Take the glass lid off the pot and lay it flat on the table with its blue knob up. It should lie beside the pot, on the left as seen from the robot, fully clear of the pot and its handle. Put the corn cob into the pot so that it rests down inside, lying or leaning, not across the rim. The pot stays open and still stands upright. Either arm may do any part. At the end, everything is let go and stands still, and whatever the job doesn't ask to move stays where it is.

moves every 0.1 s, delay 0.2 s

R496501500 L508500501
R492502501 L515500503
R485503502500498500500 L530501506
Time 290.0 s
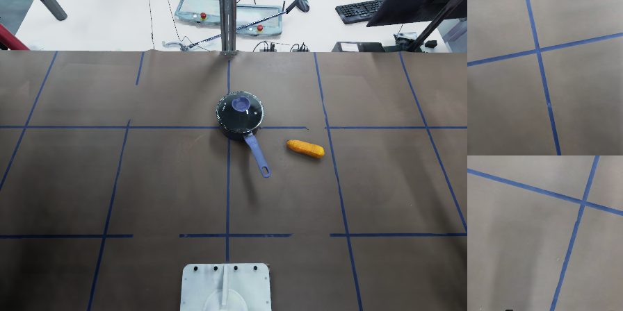C570 R689624306499600499596501528088 L293618306504600500598496479087

R479504503 L543501508
R472505503500495500500 L560501512500499500500
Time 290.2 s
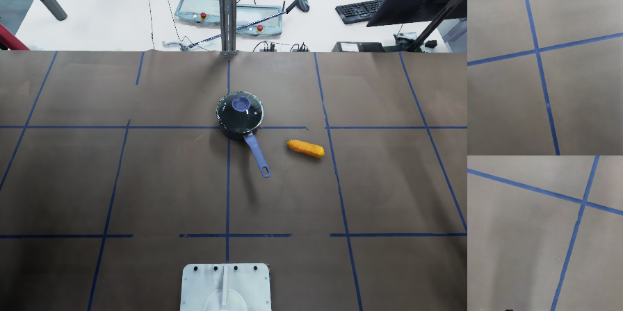C570 R688624306499600499596501528088 L295618306504600500598496480087

R467507504500494500500 L573501514
R459508505500491500500 L587502517500498501500
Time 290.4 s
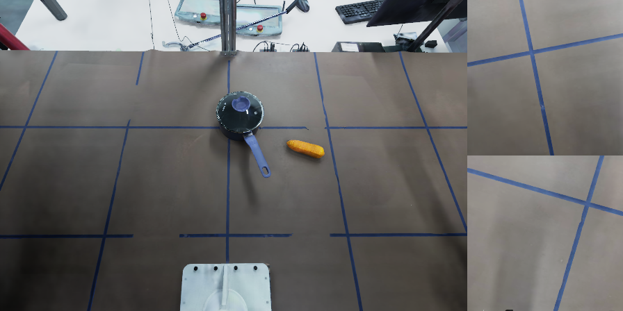C570 R686624306499600499596501529088 L299618307504600499598496480087

R454509506500489500500 L598502518500497501500
R447511507501487500500 L605502520500497501500
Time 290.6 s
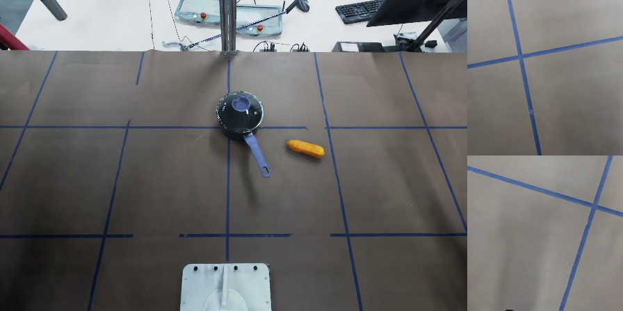C570 R683625306499600498595501531088 L307618308504600499598496480087

R442512507501485500500 L610502520501497501500
R436513508501484500500 L612502520501497500500
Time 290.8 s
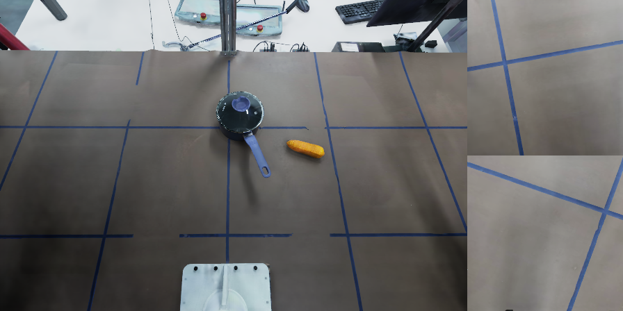C570 R677626307500600498594501535088 L318619311503600499598497481087

R432513508501482500500 L613503520500497500500
R430514508500482500500 L614503520500497500500
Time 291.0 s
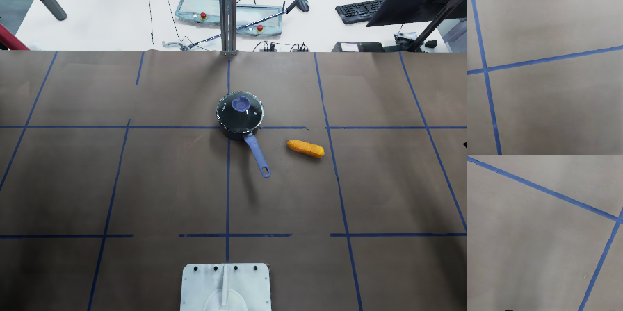C570 R671628308500600499591501541088 L331619313503600500598497483087

R429514508500481500500 L614503520500497500500
R428514508500481500500 L614502519500497501500
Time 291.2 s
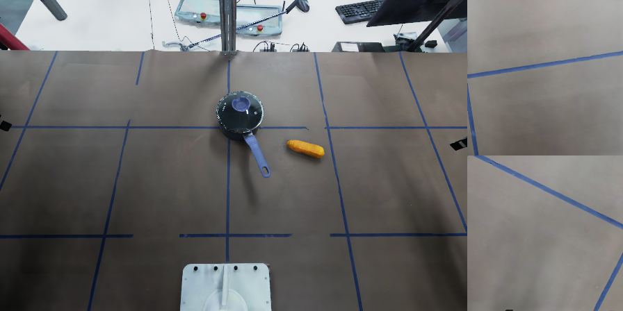C570 R663630309500600499588501547088 L345620316503600500599497484087

R428514508500481500500 L614502519500497501500
R428515508501481501495 L614502519500497501500
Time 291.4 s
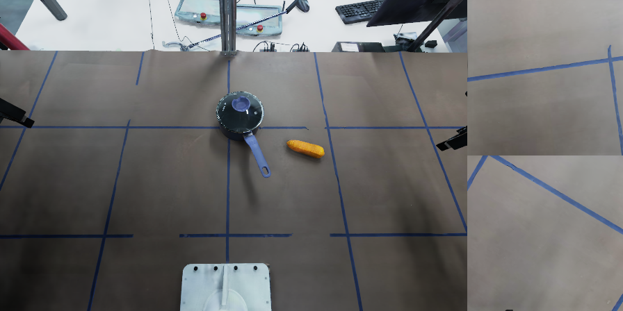C570 R655631310500600499584501554088 L358620318503600500599497485087

R427515508501481501495 L614502519500496501500
R427515508501481501493 L613503520500496500500
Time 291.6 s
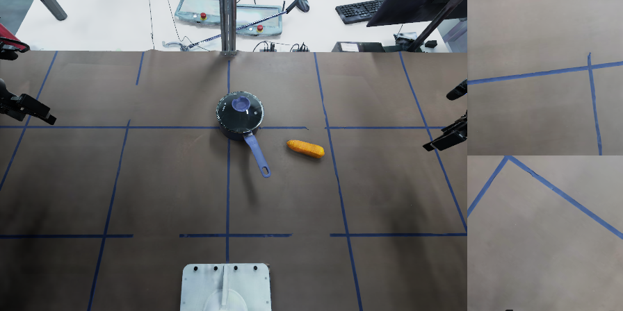C570 R646633311500600499580501560088 L372620321502600500599498487087

R427515508501480500490 L613503520500496500500
R427514508500480500494 L613503520500497500500
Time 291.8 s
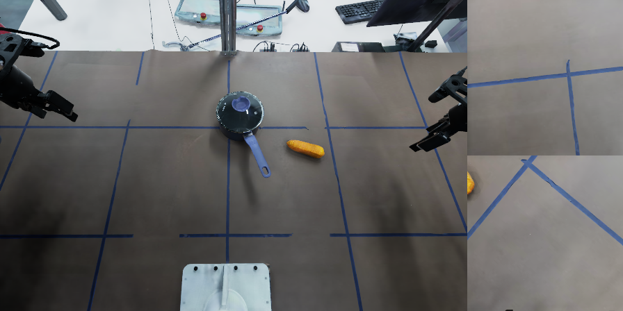C570 R638635312500600499575501566086 L385621323502600500599498488087

R428515508500480500500 L613503519500497501500
R429515507500481500495 L614503519500497501500
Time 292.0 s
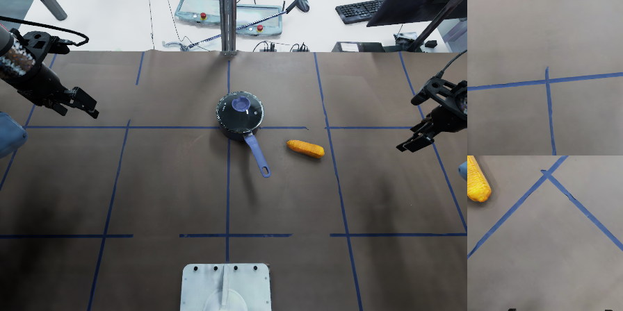C570 R629637313500600499569501572082 L399621326502600500599498490087

R429516507500481500500 L614503519500497501500
R429516507500481500500 L614503519500496501500
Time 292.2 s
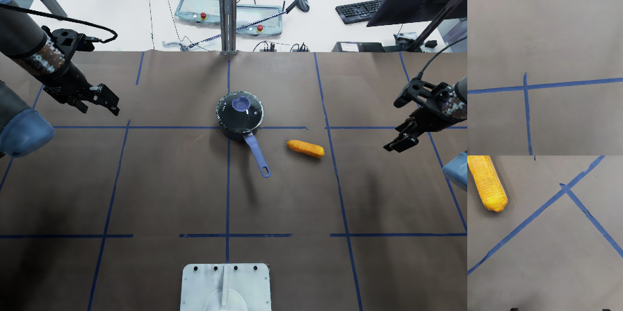C570 R620638314500600500563500578079 L412621328502600500600498491087

R429517507500481500500 L614502519500496501500
R429519507500481500500 L614502519500496501500
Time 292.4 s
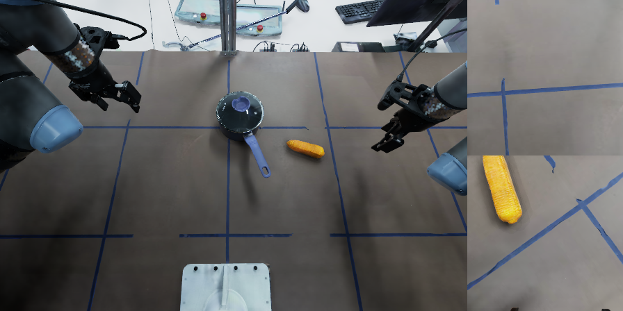C570 R612640315500600500557500582078 L426622331501600500600499493087

R430520507500481500500 L614502519500497500500
R433522507500483500500 L614503519500497500500
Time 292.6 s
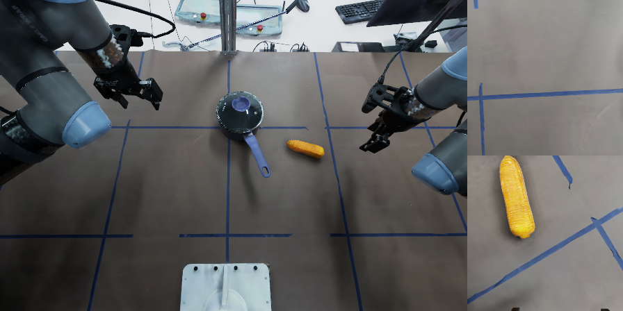C570 R603642316500600500550500587077 L439622333501600500600499494087

R436524506500484500500 L614503519500497500500
R442524506500488500500 L613507519
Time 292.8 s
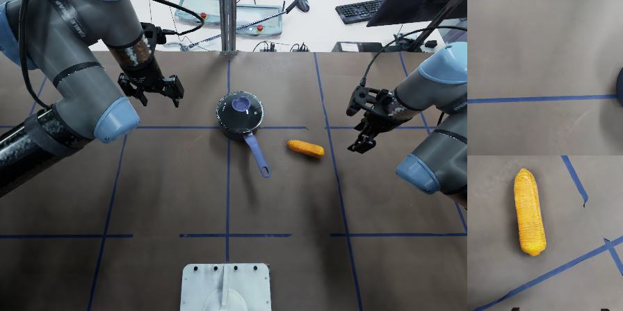C570 R595645317500600500543500590077 L453623336500600500600500496087

R447525505500491500500 L612510519500498500500
R454524505500494500500 L604516517
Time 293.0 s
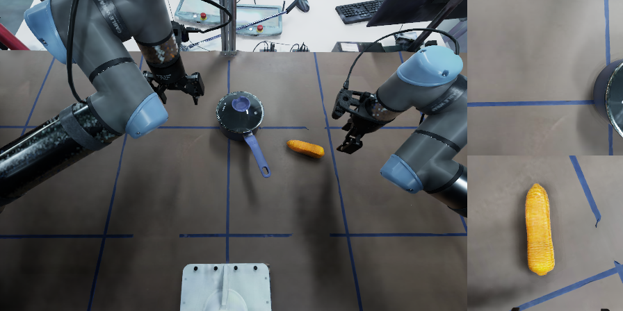C570 R587647318500600500537500593077 L466623338500600500600500497087

R460523504500496500500 L596521516
R467521503 L581524513
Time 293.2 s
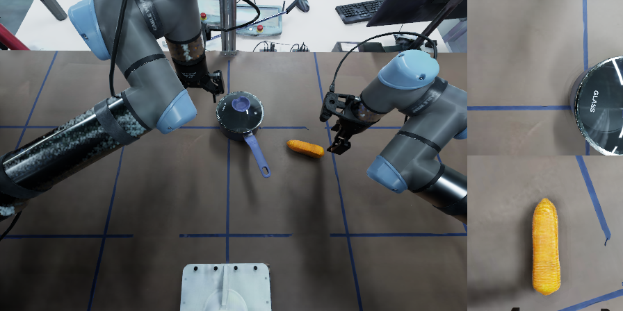C570 R581650319500600500533500594077 L479625341500600500600500498087

R472519502 L569527510
R478516502 L552524507
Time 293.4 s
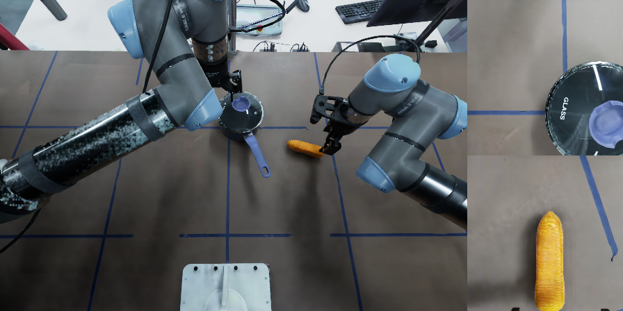C570 R576653319500600499531500595077 L491627343500600499600500499087

R483513501 L540522505
R489509501 L526515503
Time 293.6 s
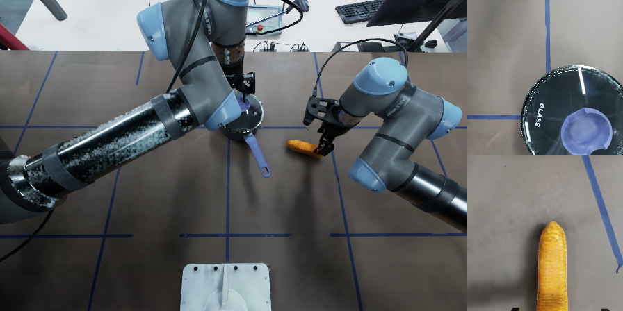C570 R573655319500600499531500595077 L499631344500600499600500499087

R493506500 L516509502
R496503500 L510504500
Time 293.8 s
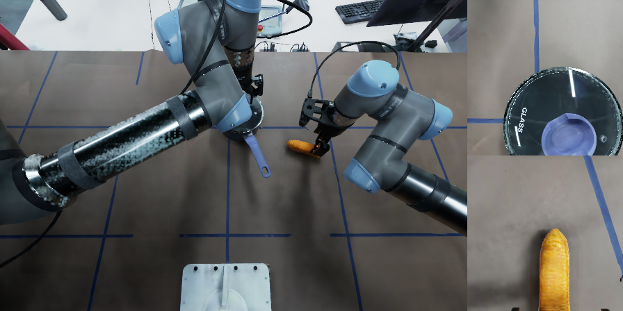C570 R570657320500600499531500595077 L504633345500600499600500499087

R497502500 L506501500
L504500499
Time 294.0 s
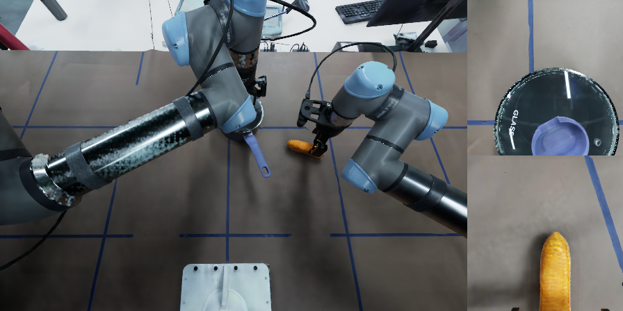C570 R570658320500600499531500595077 L506635345500600499600500499087

L503500499
hold
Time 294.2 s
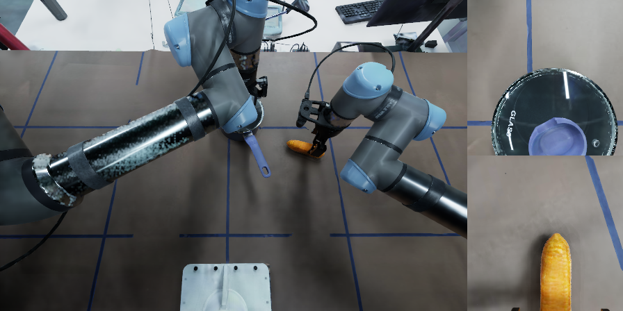C570 R569658320500600499530500595077 L507635346500600499600500499087

hold
hold
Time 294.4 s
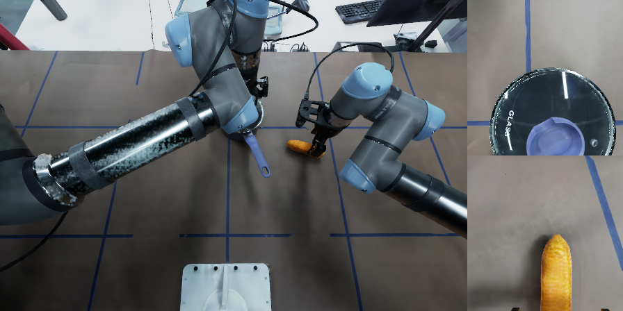C570 R569658320500600500530500595077 L508635345500600500600500499087

hold
hold
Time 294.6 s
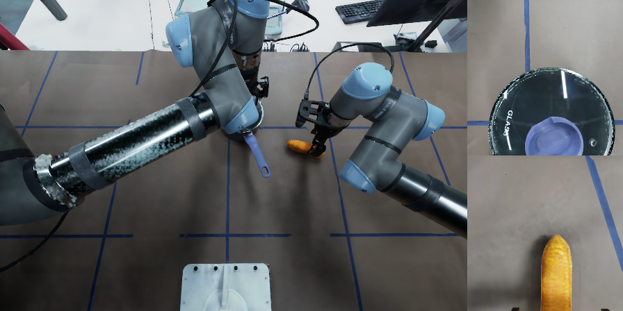C570 R569658320500600500530500595077 L508635345500600500600500499087

R498502500 L499501503
R496504500 L499504505
R494510500500501500500 L499508506
R492516500 L499512508
R494522500 L499515507
R495525500 L499518506
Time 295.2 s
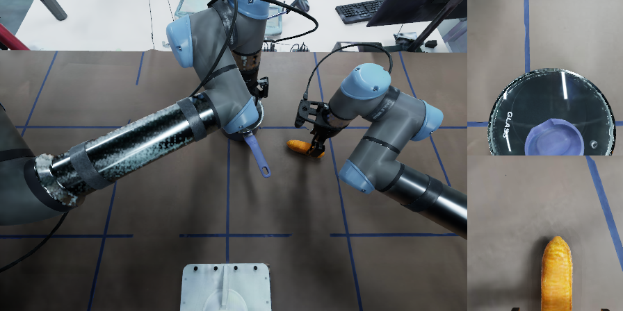C570 R568659320500600500531500595077 L508636346500600500600500499087

R497525500 L500518504
R498524500 L500518502
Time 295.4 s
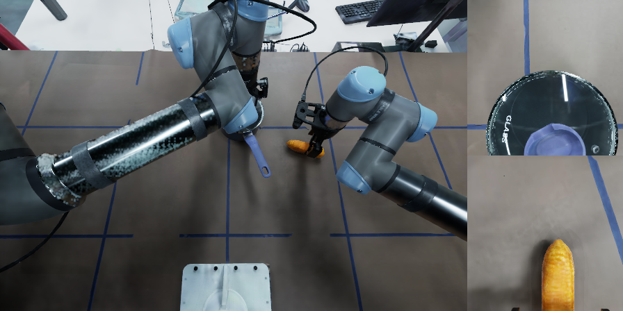C570 R567662320500600500531500595077 L508638347500600500600500498087

R499520500 L500515501
R499516500 L500512500
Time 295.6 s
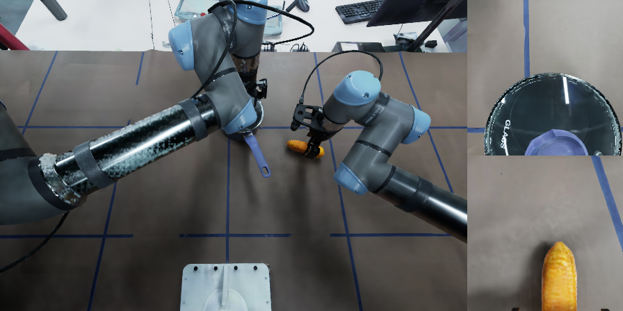C570 R567665320500600500531500595077 L508640347500600500600500499087

R500512500500501500460 L500509500500499501460
R500508500500501500460 L500506500500499501460
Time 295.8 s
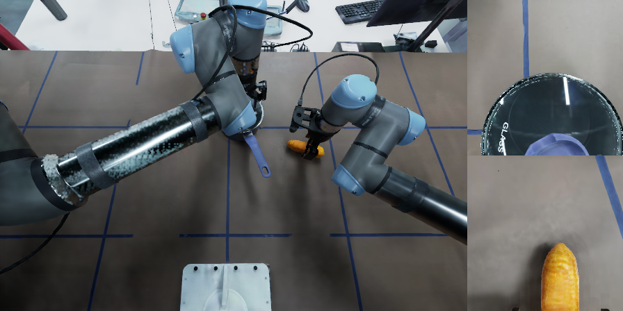C570 R567667320500600500531500595077 L508642347500600500600500499087

R500505500500501500460 L500504500500499500460
R500503500 L500502500
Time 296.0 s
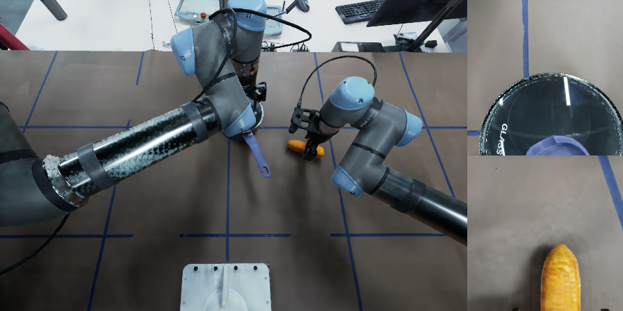C570 R567669320500600500531500595077 L508643347500600500600500499087

R500502500500500500460 L500502500500500500460
R499501500500500500460 L500501500500500500460
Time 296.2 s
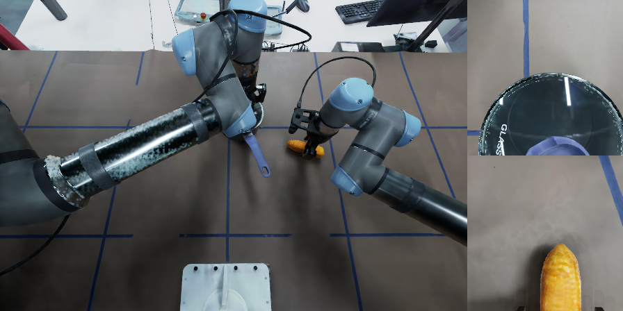C570 R567669320500600500532500595060 L508644347500600500600500499069

R500501500500500500463 L499501500500500500460
R500500500500500500463 L499501500500500500460
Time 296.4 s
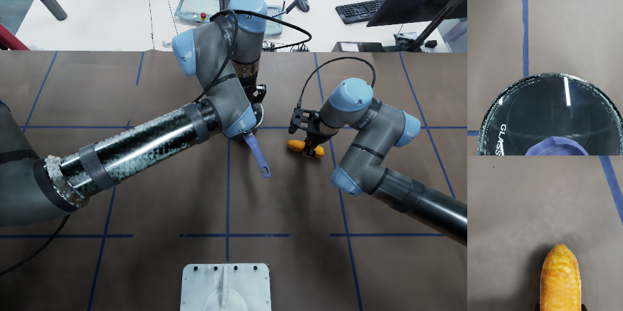C570 R567670320500600500532500595038 L508644347500600500600500499062

R500500499500500500465
R500500499500500500466
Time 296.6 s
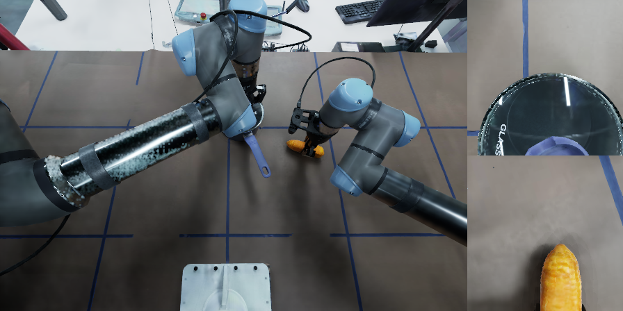C570 R567670320500600500532500595035 L508644347500600500600500499062

R500500499500500500466
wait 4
R499493500 L499495500
R498486500 L499490500
R496473502 L498477500
R494461503 L497465500
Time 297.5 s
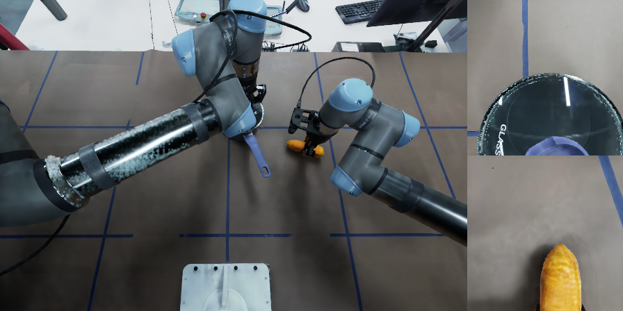C570 R567670320500600500532500595035 L508644347500600500600500499062

R491445506 L481460501
R488434507 L465459500
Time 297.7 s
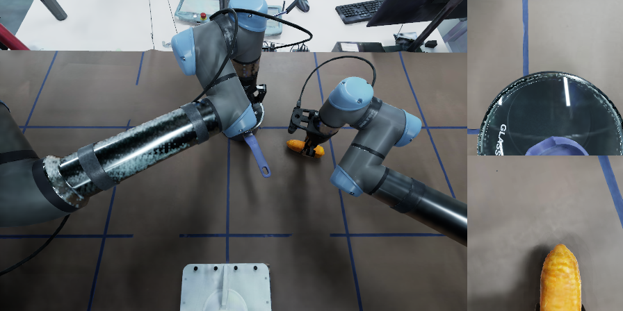C570 R566667320500600500532500595035 L508642347500600500600500499062

R477424512 L442469498
R467418517 L423478497
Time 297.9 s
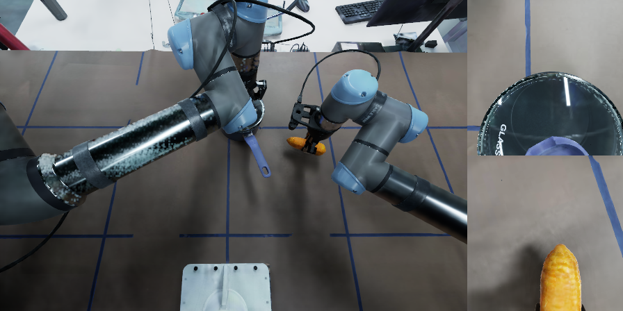C570 R565662320500600500532500595035 L507637347500600500600500499062

R450427525 L409486496
R435437531 L400492495
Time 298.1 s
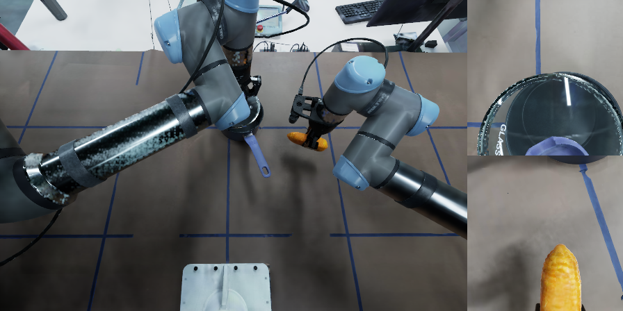C570 R563653321500600499532500595035 L501633347500600500600500499062

R423455537 L395496495
R415471541 L393499495
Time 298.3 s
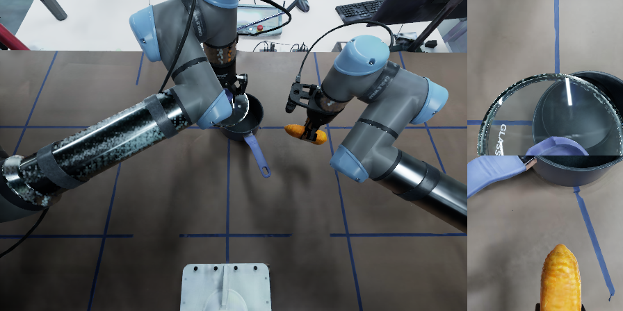C570 R557644324500600500532500595035 L490632346500600500600500499062

R411484543 L403518495
R409493544 L414536496
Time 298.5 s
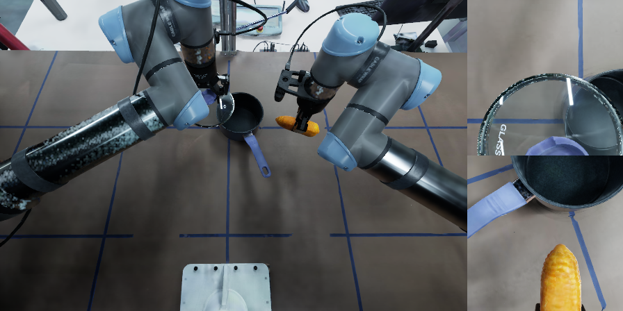C570 R548638328500600500532500595035 L478631345500600500600500499062

R414501540 L439553497
R419505537 L460564499
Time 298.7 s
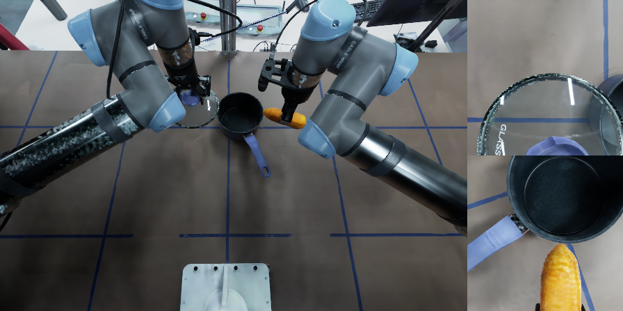C570 R538636334500600500532500595035 L466633345500600500600500499062

R431510532 L477563500
R441513527 L488562499
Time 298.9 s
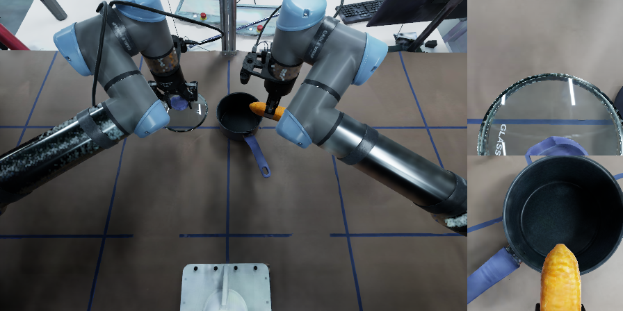C570 R527636339500600500532500595035 L457639344500600500600500499062

R455513520 L494550500
R466513515 L497540500
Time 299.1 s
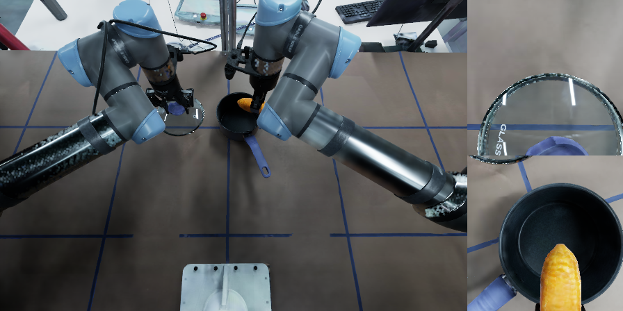C570 R518637343500600500532500595035 L454647344500600500600500499062

R479510509 L499526500
R487506506 L499516500
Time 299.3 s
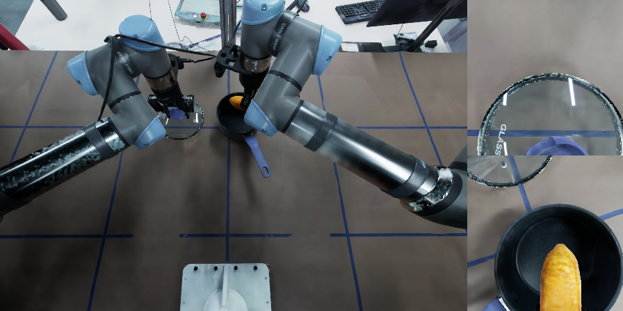C570 R512639346500600500532500595035 L453653344500600500600500499062

R493503503 L500508500
R497501501 L500503500
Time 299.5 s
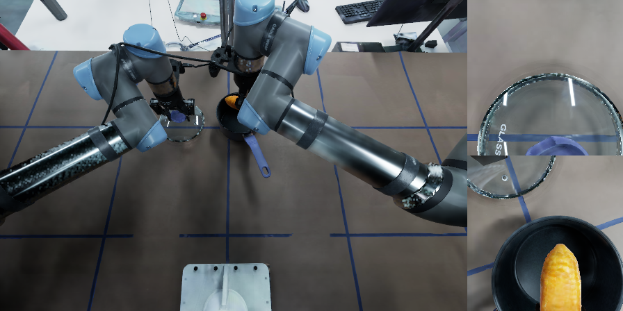C570 R509641347500600500532500595035 L453657344500600500600500499062

R498500501
hold
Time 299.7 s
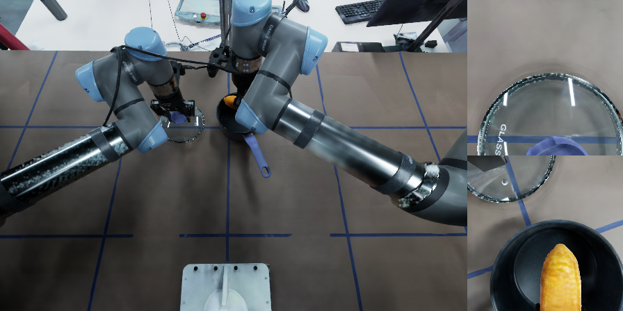C570 R508641347500600500532500595035 L453658344500600500600500499062

hold
hold
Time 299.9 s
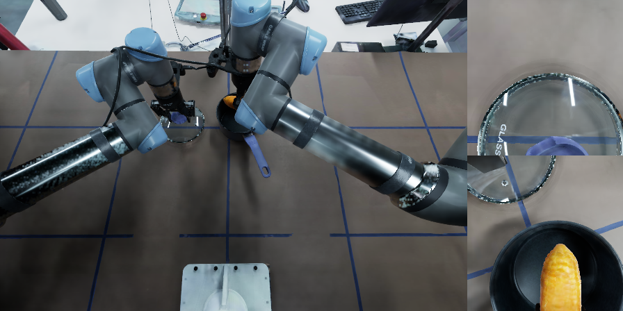C570 R508641348500600500532500595035 L453659344500600500600500499062

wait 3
R498504501 L500501501
R495508502 L500503501
R493517502 L500505501
R492526502 L501506501
R494537502 L502507500
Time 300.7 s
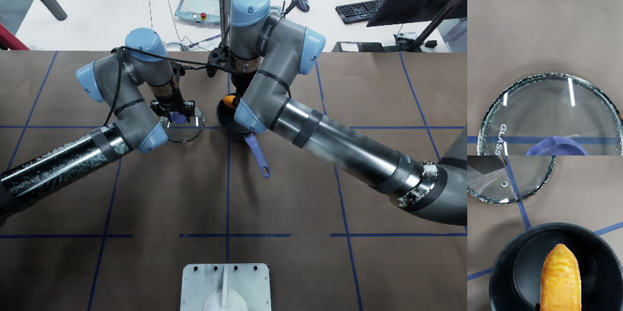C570 R507642348500600500532500595035 L452659344500600500600500499062

R496547501 L502508500
R498552501 L503507500
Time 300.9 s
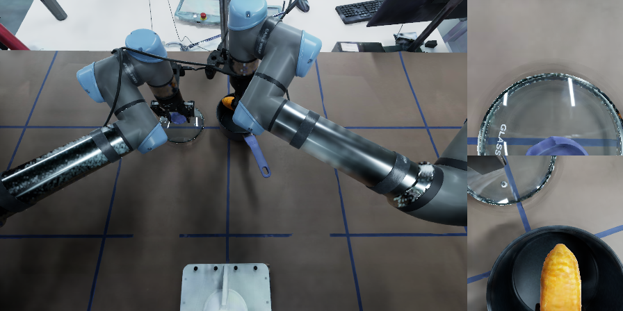C570 R506645348500600500532500595035 L452660344500600500600500500062

R499555500 L502507500
R499551500 L502507500
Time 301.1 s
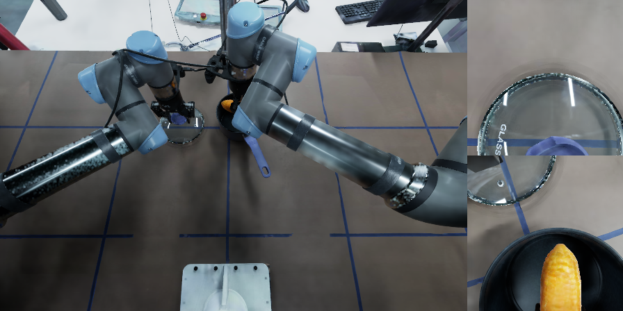C570 R506650348500600500532500595035 L452661344500600500600500500062

R500546499 L502506500
R500537499 L503505500
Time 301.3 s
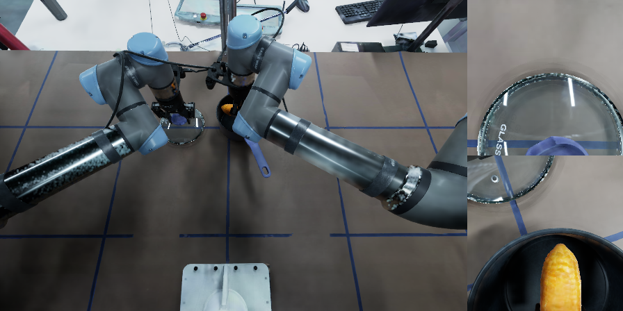C570 R506656349500600500532500595035 L452662344500600500600500500062

R500529499 L503503500
R500519500 L503502500
